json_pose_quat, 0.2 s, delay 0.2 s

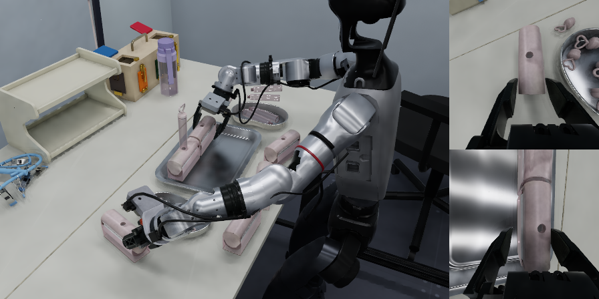R 392 -39 39, 22 52 -83, 96 4 28, 59. L 347 385 47, 70 -13 -70, -34 -92 -17, 46. Camera -73 907 735, 32 -75 -58, -92 -40 0
{"right": {"position": [0.392, -0.039, 0.039], "rotation": [0.092, -0.633, -0.716, -0.278], "gripper": 0.059}, "left": {"position": [0.347, 0.385, 0.047], "rotation": [0.011, -0.900, 0.196, -0.388], "gripper": 0.046}}

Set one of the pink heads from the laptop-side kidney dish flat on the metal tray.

{"right": {"position": [0.395, -0.037, 0.045], "rotation": [0.091, -0.623, -0.721, -0.289], "gripper": 0.062}, "left": {"rotation": [0.010, -0.901, 0.196, -0.388], "gripper": 0.031}}
